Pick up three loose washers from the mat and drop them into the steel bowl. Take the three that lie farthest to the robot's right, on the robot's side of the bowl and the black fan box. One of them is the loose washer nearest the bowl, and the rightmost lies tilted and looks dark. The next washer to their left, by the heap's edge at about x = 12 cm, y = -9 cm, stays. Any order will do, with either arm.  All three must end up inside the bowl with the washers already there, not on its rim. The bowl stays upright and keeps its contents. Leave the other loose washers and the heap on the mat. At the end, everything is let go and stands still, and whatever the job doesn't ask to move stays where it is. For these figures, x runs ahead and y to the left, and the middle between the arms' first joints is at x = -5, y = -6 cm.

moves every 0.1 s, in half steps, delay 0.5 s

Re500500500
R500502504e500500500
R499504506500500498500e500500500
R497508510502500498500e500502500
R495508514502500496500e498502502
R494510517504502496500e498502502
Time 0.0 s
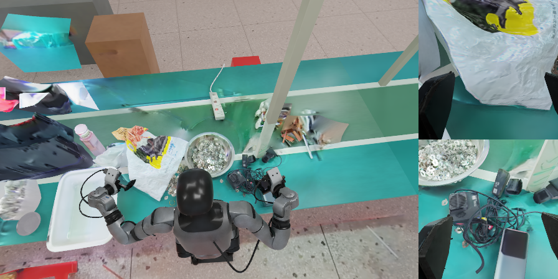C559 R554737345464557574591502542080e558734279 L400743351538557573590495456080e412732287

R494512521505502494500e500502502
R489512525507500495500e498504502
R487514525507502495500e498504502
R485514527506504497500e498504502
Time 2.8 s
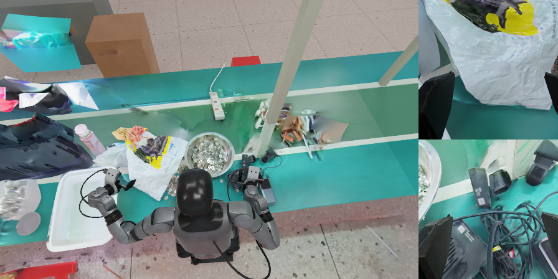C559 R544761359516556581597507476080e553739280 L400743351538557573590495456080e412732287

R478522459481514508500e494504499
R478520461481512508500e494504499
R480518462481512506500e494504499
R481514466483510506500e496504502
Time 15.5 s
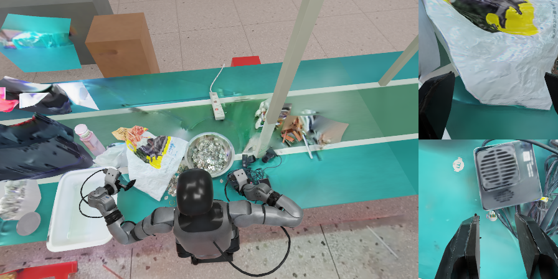C559 R530768346480586548592500539031e570712296 L400743351538557573590495456080e412732287

R500534500510508501500
R500536500510508501500
R500530500510506501500
R500532498508506503500
R498532498510506503500
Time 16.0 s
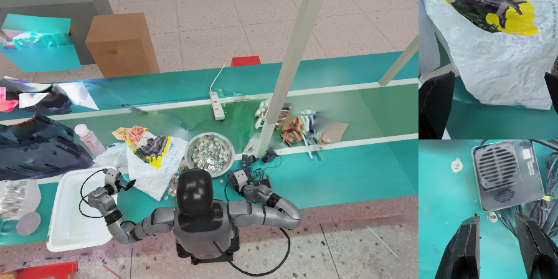C559 R530771346480584551594501535031e570716294 L400743351538557573590495456080e412732287

R496534500510506503500
R496532498510506503500
R494532497510506503500
R494530497510506503500
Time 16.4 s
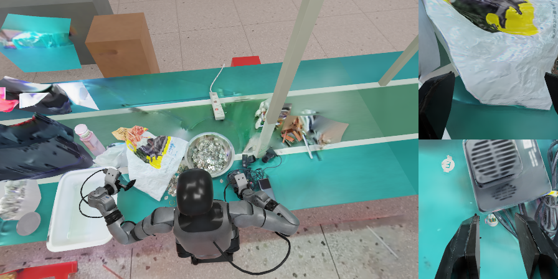C559 R530777346482581556595500530031e568722290 L400743351538557573590495456080e412732287

R494524497506502501500
R494520495
R492514495
R490510497
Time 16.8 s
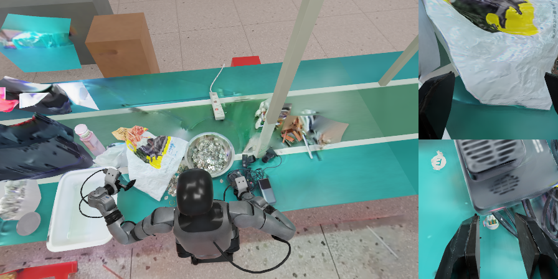C559 R530782346484577562597500525031e565726286 L400743351538557573590495456080e412732287

R488508499
R488510499
R490508495500498502480
R493508493498498502480
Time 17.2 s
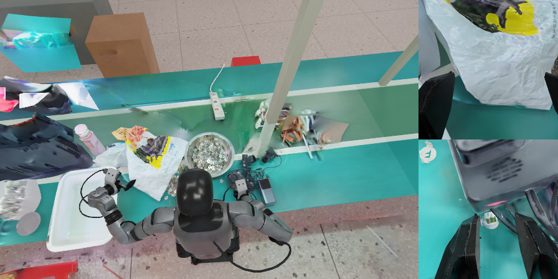C559 R531786346486576563597499523031e563729284 L400743351538557573590495456080e412732287

R493508489496498502488
R493508489496498500492
R495508489496500500492
R493508489496498500492
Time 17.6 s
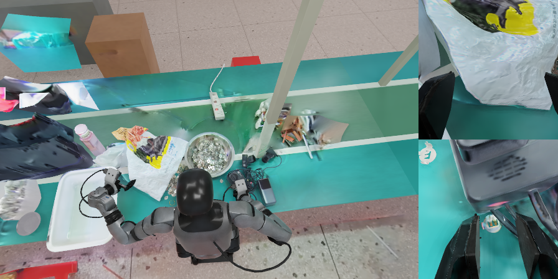C559 R530787347484574565597500523023e562730284 L400743351538557573590495456080e412732287

R495496485
R496484481
R496474479
R493464487
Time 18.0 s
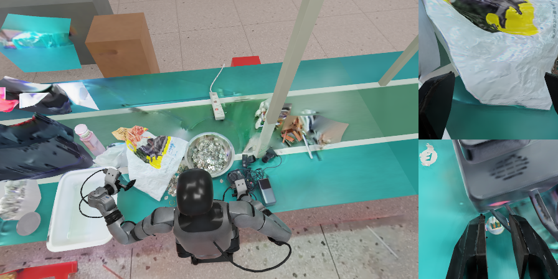C559 R530787347484574565597500523020e563730284 L400743351538557573590495456080e412732287

R493460491
R493460491
R495464491
R493464493
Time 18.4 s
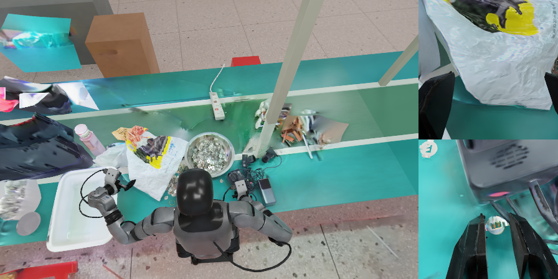C559 R531786344485576563597499524020e563728283 L400743351538557573590495456080e412732287

R493462493
R493460493e514458503
R495460491e514454505
R493460491
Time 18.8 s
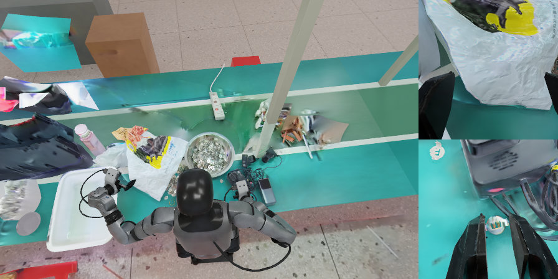C559 R531780342485576563597499524020e565723282 L400743351538557573590495456080e412732287

R493460491503502506490
R492462495504500504490
R492472499
R492484503
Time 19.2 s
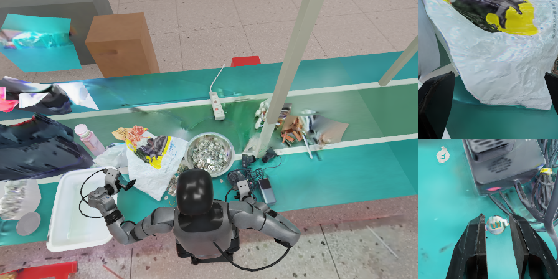C559 R532775340486577563597498525020e567717282 L400743351538557573590495456080e412732287

R492492501
R494496499
R494496499
R494496499
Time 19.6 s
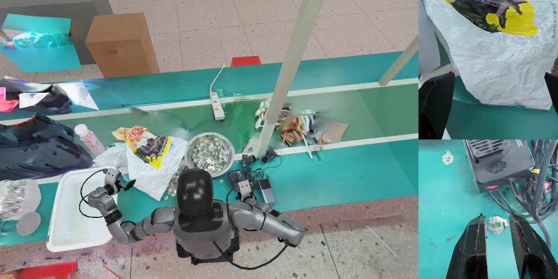C559 R532770338485576563597499524020e568711282 L400743351538557573590495457080e412732287

R494496499
R496498500
hold
hold
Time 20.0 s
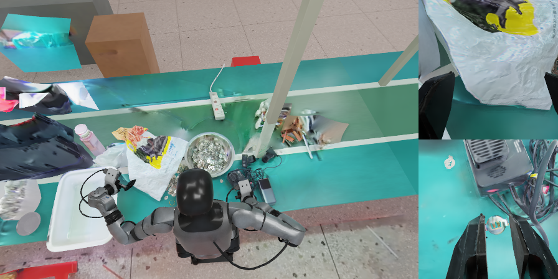C559 R532769339485576564597499524020e568710282 L400743351538557573590495457080e412732287

hold
R500500504502500500490e498504498
R500498518508498499490e496516496
R502496534514496497490e493532493
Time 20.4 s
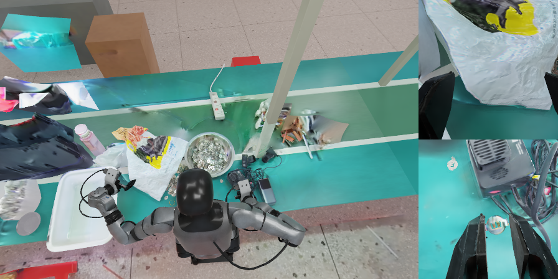C559 R532769339484575564597500524020e568711281 L400743351538557573590495457080e412732287

R509494553521492494490e489550493
R511494568525492491490e482566496
R516492580527494489490e477582506
R515494586527498489490e468590519
R513496590523500490490e460594532
R507498591517502494490e451596549
R497502590510504499490e441590564
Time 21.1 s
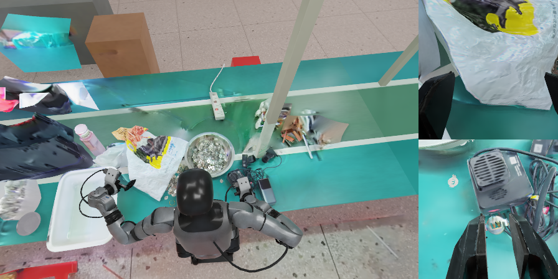C559 R531767347482566573596497527020e566719281 L400743351538557573590495457080e412732287

R485504585501504506490e432578573
R470506577497502512490e427564581
R457504566492500515490e423548580
R446504555488498517490e426532577
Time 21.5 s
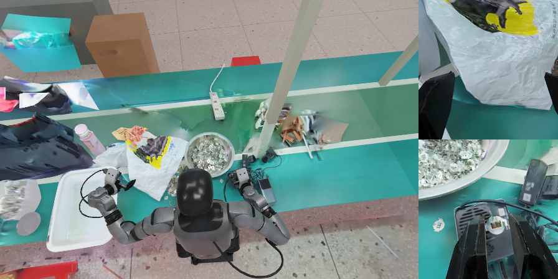C559 R530764364481553583596491527020e558735286 L400743351538557573590495457080e412732287

R439500544486494519490e430520571
R438498532486492517490e439510560
R448498521489492513490e453504543
R463498512493494507490e471500529
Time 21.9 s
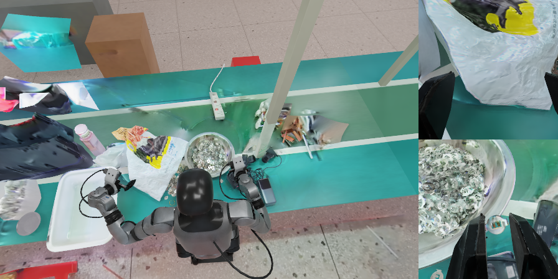C559 R523764379477550583596500527020e546748299 L400743351538557573590495457080e412732287

R479498506496496504490e486500515
R488496503
R490494503
R490492503
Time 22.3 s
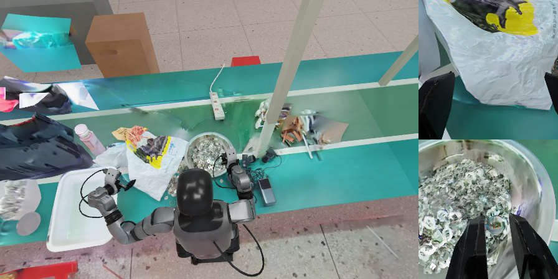C559 R512763385468552579594513530020e535752309 L400743351538557573590495457080e412732287

R489492505
R489492505
R492494503
R494496501
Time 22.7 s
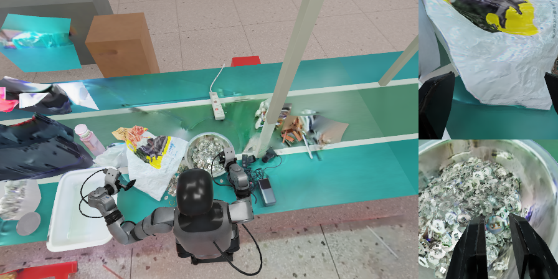C559 R511764386467554577594514530020e533752312 L400743351538557573590495457080e412732287

R494498499
R496498500
hold
hold
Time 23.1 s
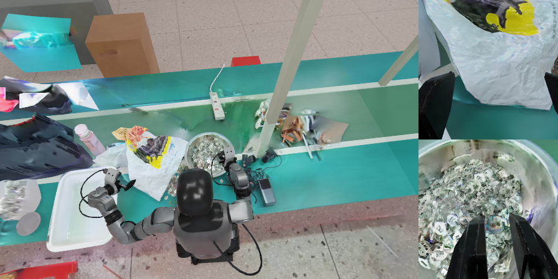C559 R510763386466554577594515531020e533751312 L400743351538557573590495457080e412732287

hold
R500498500502500500514
R500496500502500500511
R500498500502500500507
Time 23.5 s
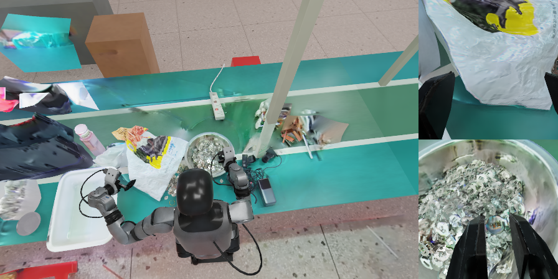C559 R510763386466554577594515532020e533751312 L400743351538557573590495457080e412732287

hold
hold
hold
hold
R500496502502500498500e504498502
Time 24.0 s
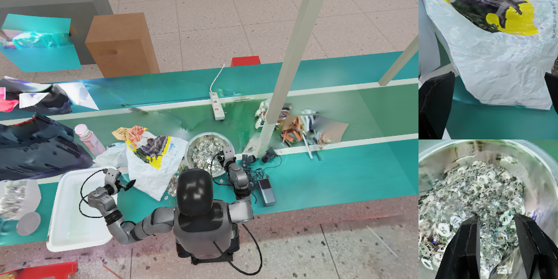C559 R509762386465553577594515532030e533751312 L400743351538557573590495457080e412732287

R496488504507496495500e512496501
R489474505515492488500e524494501
R478460502526488485500e536490500
R464454496530484483500e544486499
R454456483530480487500e553480497
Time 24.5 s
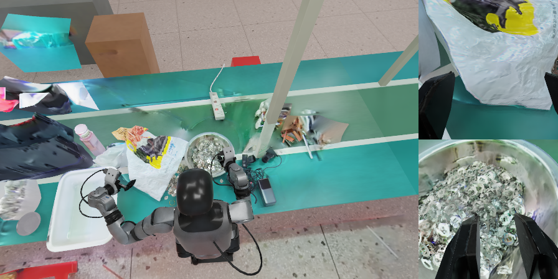C559 R510763386466553578594514532030e534751312 L400743351538557573590495457080e412732287

R447464468525478491500e559474496
R447476452519480496500e561468492
R452494439508484499500e561462492
R466512426496488504500e559458490
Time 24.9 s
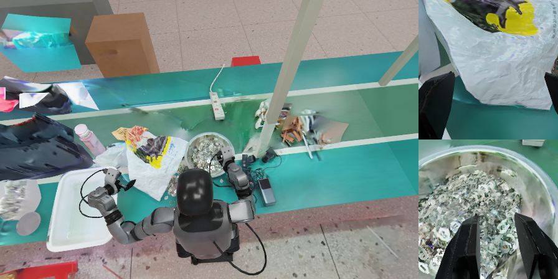C559 R507757387466546582592501538030e539749312 L400743351538557573590495457080e412732287

R484530420483496506500e558454488
R505542418473506505500e552450487
R522550420466514502500e545450491
R538554422462520498500e539452490
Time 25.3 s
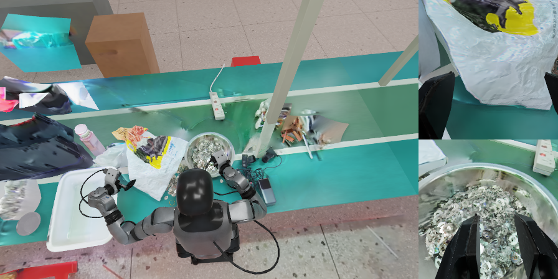C559 R499753380459538583587488549030e550744311 L400743351538557573590495457080e412732287

R550554429460524496500e533454489
R553546439465526492500e525462491
R547536453473522493500e517470494
R531522469483516494500e511480495
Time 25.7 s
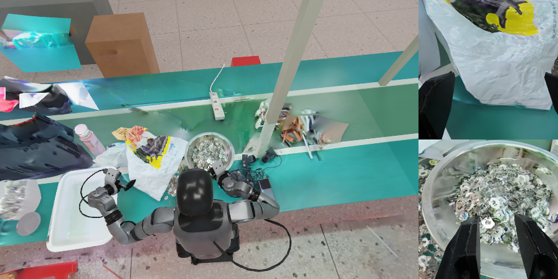C559 R499760365459549577587495549030e559736310 L400743351538557573590495457080e412732287

R518510486492510497500e506490497
R508502497
R508498503
R508498505
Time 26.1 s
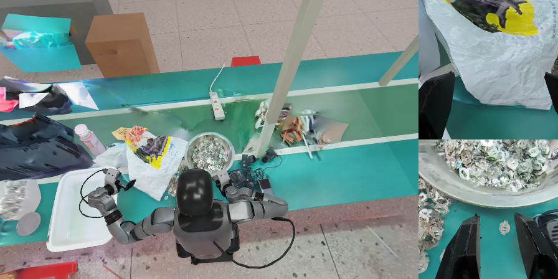C559 R508769354471566569593501538030e564729309 L400743351538557573590495457080e412732287

R506498505
R506498505
R506498505
R504498504
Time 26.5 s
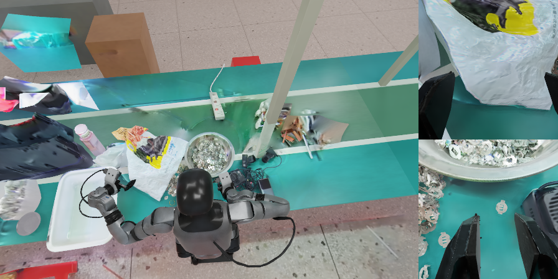C559 R509770351474569567594501535030e565727308 L400743351538557573590495457080e412732287

hold
hold
hold
hold
R500512504498504500500
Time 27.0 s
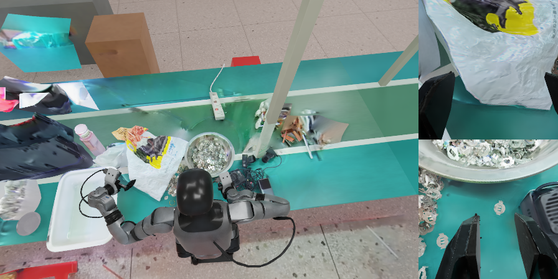C559 R510770352475569568594501534030e565727308 L400743351538557573590495457080e412732287

R501524510496508500500
R501532512496512500500
R501534512496512498500
R499532514496512498500
R501522512500510498500
R501524512500510498500
